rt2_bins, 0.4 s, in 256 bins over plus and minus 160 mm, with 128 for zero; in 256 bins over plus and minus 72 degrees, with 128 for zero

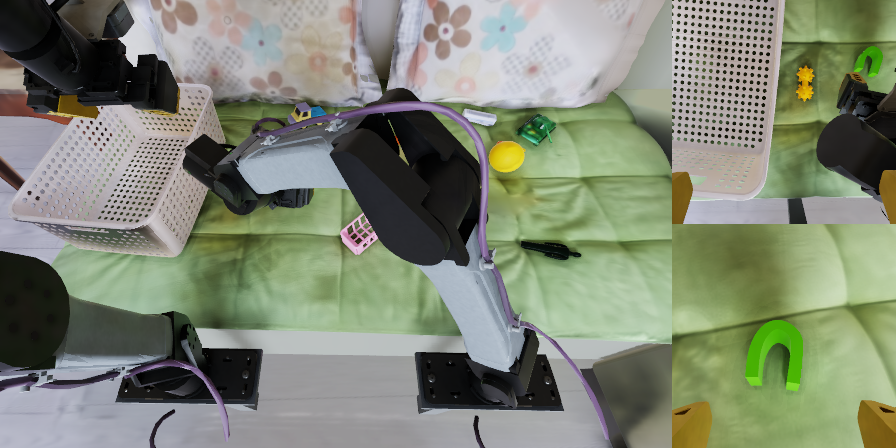R 350 109 73, 73 -21 -65, -21 -98 8, 70. L 269 275 305, 41 -2 -91, 1 -100 3, 92. Camera -83 1 570, 55 1 -83, 2 -100 0

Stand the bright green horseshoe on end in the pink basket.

0 128 127 122 127 128 128 62 128 128 128 128 128 128 0
